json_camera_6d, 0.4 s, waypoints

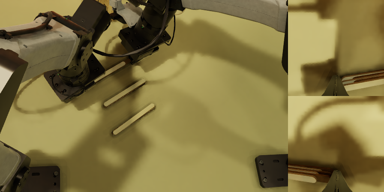R -26 -86 807, -35 49 80, 72 -41 56, 0. L -137 -19 754, -5 28 96, 80 -57 21, 0. Camera 711, 20 -39 -90
{"right": {"position": [-0.026, -0.086, 0.807], "rotation": [-0.600, -0.772, 0.211, 0.720, -0.406, 0.562], "gripper": 0.000}, "left": {"position": [-0.137, -0.019, 0.754], "rotation": [-0.600, -0.774, 0.199, 0.798, -0.565, 0.208], "gripper": 0.000}}

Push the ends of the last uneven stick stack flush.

{"right": {"position": [-0.045, -0.070, 0.803], "rotation": [-0.596, -0.770, 0.227, 0.729, -0.400, 0.555], "gripper": 0.000}, "left": {"position": [-0.137, -0.018, 0.757], "rotation": [-0.597, -0.776, 0.206, 0.801, -0.560, 0.210], "gripper": 0.000}}
